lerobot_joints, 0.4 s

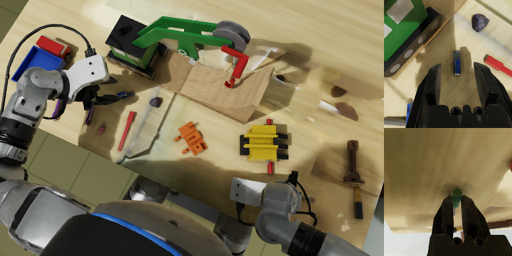R joints -39 -51 89 -30 -54 74 79, 194 -204 15, 20 -34 -92, 96 27 10, 10. L joints 9 59 11 1 -17 22 -63, 241 254 53, 47 -51 -72, -73 -68 0, 38. Camera 107 -5 712, 19 9 -98, 43 -90 0
{"right_j1.pos": -38.9, "right_j2.pos": -51.3, "right_j3.pos": 88.9, "right_j4.pos": -30.0, "right_j5.pos": -54.1, "right_j6.pos": 73.6, "right_j7.pos": 79.1, "right_grip.pos": 12, "left_j1.pos": 9.2, "left_j2.pos": 58.7, "left_j3.pos": 10.7, "left_j4.pos": 1.0, "left_j5.pos": -16.7, "left_j6.pos": 21.8, "left_j7.pos": -62.6, "left_grip.pos": 45}

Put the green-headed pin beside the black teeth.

{"right_j1.pos": -39.2, "right_j2.pos": -50.6, "right_j3.pos": 88.5, "right_j4.pos": -31.0, "right_j5.pos": -54.5, "right_j6.pos": 73.9, "right_j7.pos": 78.5, "right_grip.pos": 0, "left_j1.pos": 9.2, "left_j2.pos": 58.8, "left_j3.pos": 10.7, "left_j4.pos": 1.0, "left_j5.pos": -16.8, "left_j6.pos": 21.8, "left_j7.pos": -62.6, "left_grip.pos": 45}
